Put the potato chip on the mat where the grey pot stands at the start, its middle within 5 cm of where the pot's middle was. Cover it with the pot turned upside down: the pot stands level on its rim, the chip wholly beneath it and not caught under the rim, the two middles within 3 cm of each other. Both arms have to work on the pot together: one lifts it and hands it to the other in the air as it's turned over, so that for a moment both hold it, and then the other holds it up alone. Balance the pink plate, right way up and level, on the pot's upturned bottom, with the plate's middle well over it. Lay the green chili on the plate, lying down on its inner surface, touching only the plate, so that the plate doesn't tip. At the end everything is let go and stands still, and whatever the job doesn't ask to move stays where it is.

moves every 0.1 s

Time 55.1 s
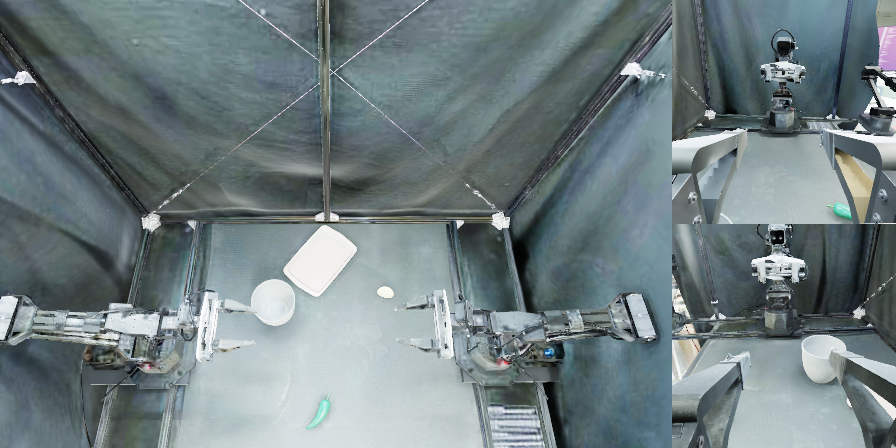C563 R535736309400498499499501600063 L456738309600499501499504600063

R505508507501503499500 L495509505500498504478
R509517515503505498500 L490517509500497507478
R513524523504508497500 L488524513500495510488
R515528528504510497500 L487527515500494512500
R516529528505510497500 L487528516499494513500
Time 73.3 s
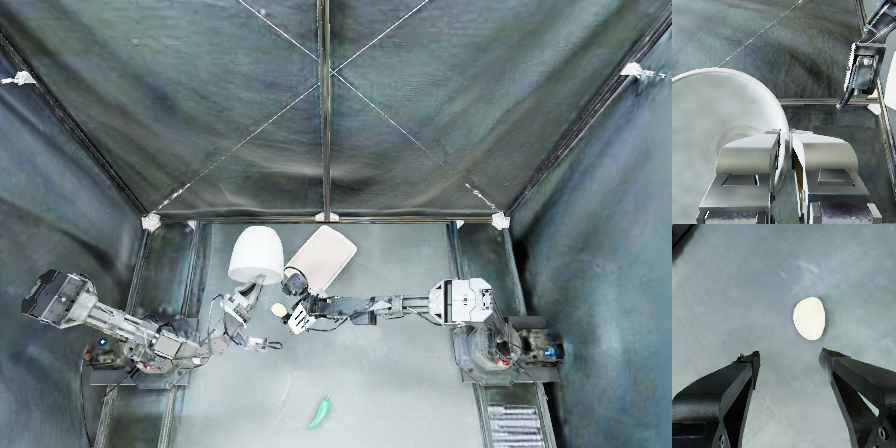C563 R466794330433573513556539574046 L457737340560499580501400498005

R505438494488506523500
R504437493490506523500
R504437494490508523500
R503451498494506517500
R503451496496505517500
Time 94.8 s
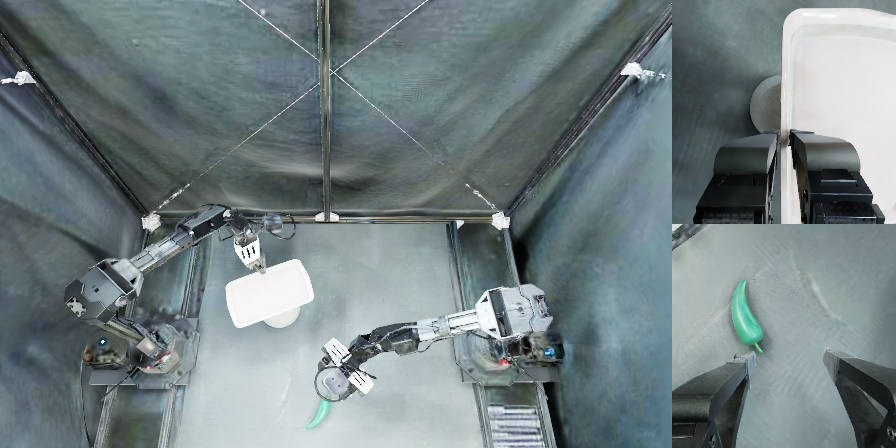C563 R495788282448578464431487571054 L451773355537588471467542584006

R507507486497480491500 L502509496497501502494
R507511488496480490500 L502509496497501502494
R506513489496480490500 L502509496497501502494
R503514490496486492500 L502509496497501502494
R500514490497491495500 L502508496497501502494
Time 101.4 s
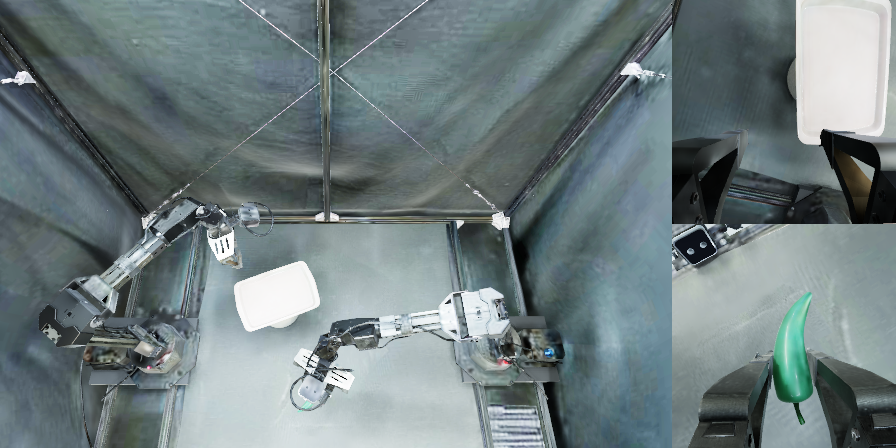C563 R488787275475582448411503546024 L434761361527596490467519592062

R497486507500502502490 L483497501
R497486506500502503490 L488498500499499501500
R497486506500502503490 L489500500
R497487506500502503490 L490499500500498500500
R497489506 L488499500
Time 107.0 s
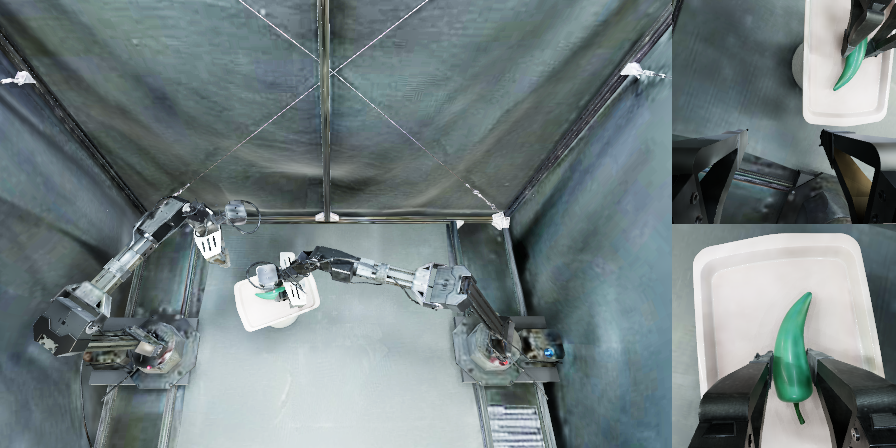C563 R458781340444581484473501596026 L426759361527596489464520591062

R500510499500499499518
R500509499500499499514
R500507499
R503497501
R507488501
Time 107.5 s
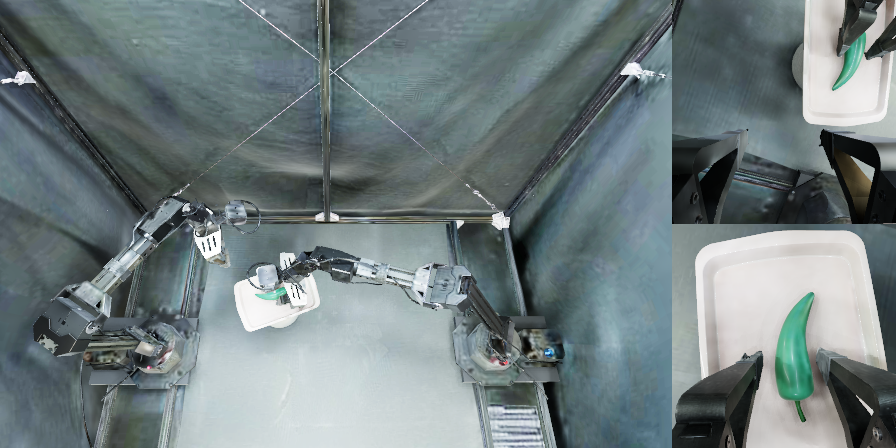C563 R459782340445582483472502596041 L426759361527596489464520591062

R514469501501499501521
R521451501502499503521
R534448497502500503512
R544453493
R537469493501500500500
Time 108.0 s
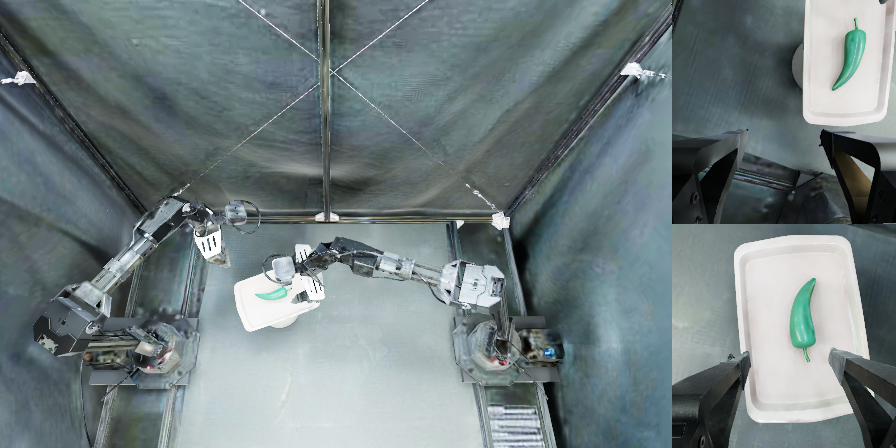C563 R471764338443581483472500596062 L426759361527596489464520591062

R525483495
R516494497
R512497498
R510497499
R509498499500500499500
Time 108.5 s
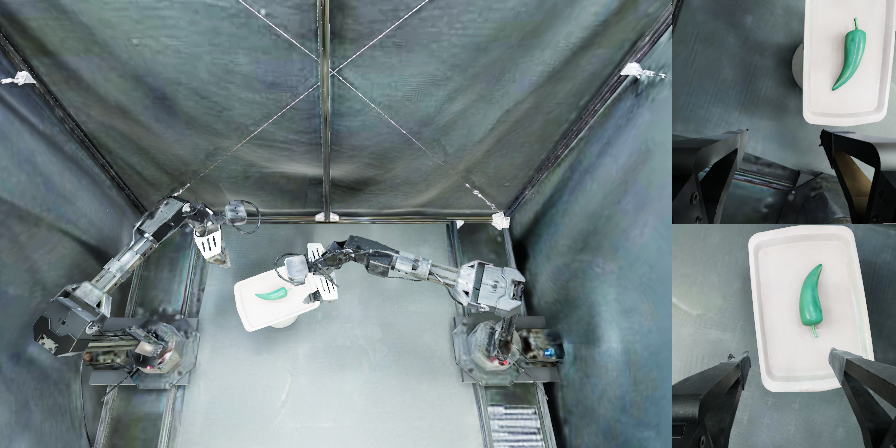C563 R478760337444581483472500596062 L426759361527596489464520591062

R508498499
R508498498
R507499499
R504500499
R502501501
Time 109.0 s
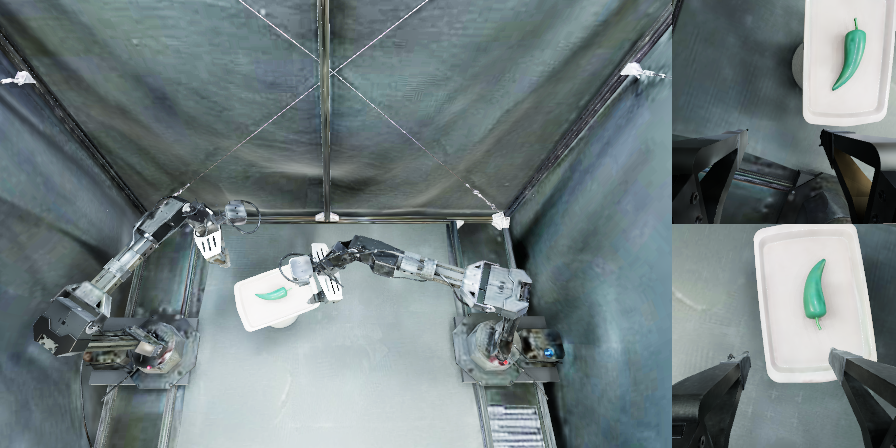C563 R480759336444581483472501596062 L426759361527596489464520591062

R501503501
R500502501
R500502500
R500502500
R500502500
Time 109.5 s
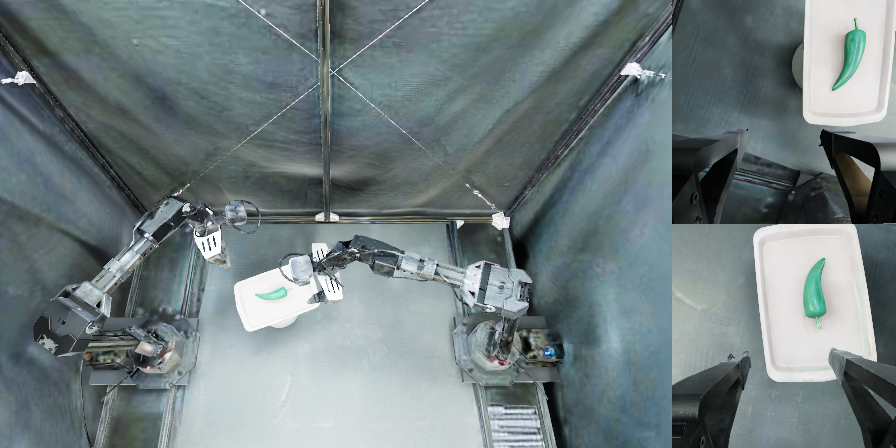C563 R481759336444581483472501596062 L426759361527596489464520591062

R500502500
hold
hold
hold
hold
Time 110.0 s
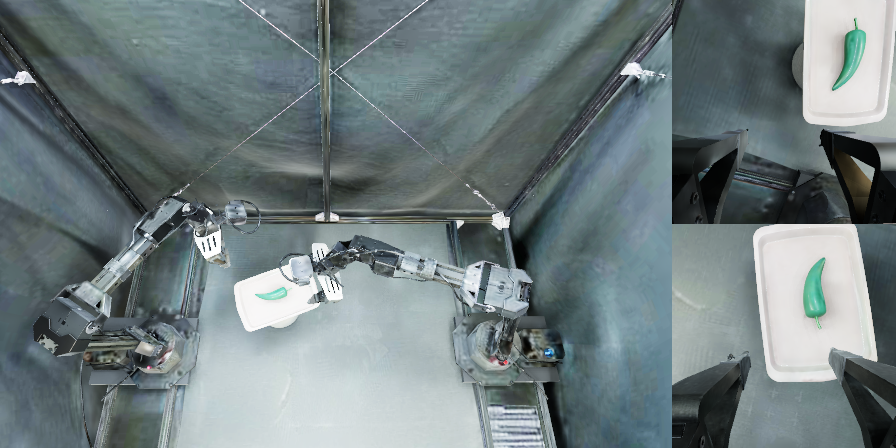C563 R481759337444581483472501596062 L426759361527596489464520591062

hold
hold
hold
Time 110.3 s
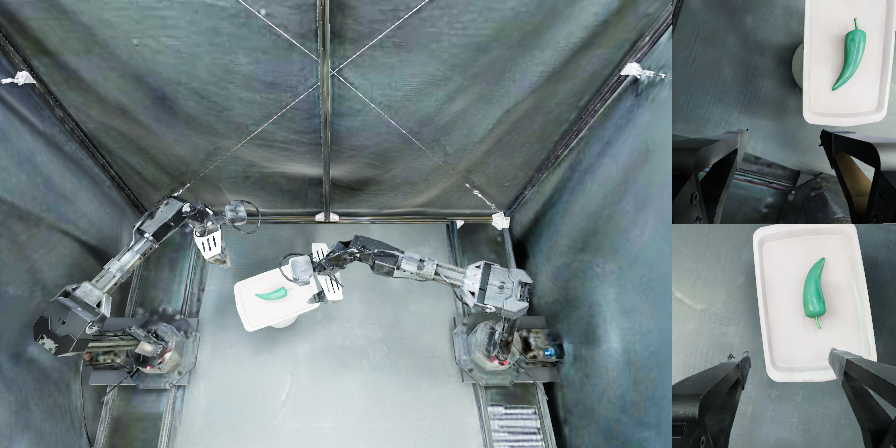C563 R481759337444581483472501596062 L426759361527596489464520591062

hold
hold
hold
hold
hold
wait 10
done
